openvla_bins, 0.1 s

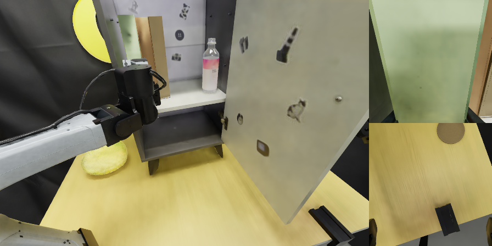R 416 39 385, 8 47 88, 99 2 -10, 98. L -147 -115 495, -30 -50 81, 95 -19 24, 40. Camera 581, -5 -83 -56

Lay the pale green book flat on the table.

128 128 128 128 128 128 255 130 133 120 129 130 129 0
